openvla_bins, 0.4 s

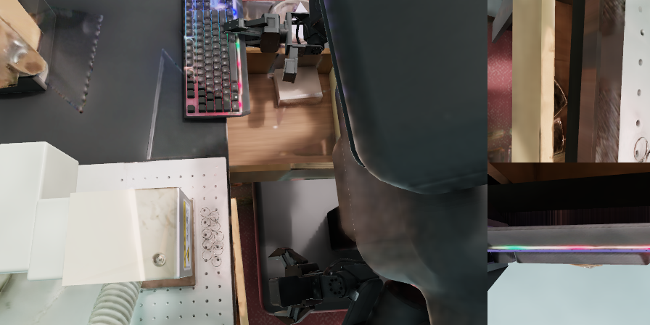R -33 -319 818, -100 -1 1, -1 -30 -96, 33. L 61 273 736, -62 29 73, -10 -95 29, 107. Camera 686, 0 -29 -96

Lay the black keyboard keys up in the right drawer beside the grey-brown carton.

159 120 92 123 122 102 0 128 128 128 128 128 128 255
